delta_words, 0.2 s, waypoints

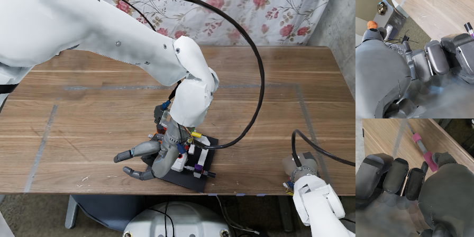R 376 797 290, 48 87 -6, -24 7 -97, 13, tips -47 -143 236, -47 -164 236, -18 -133 140, 0 -134 138, 15 -145 126. L -135 591 257, -94 29 15, 29 96 -4, 39, tips -64 140 220, -65 188 221, -27 150 121, -12 153 121, 8 162 108. Camera 866, 0 84 55, 100 0 0

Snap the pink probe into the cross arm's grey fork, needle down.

R right 0 tipaway 0 close 13l500500500 L right 0 tipaway 0 open 2t500500500i500499500m500500500r500500500
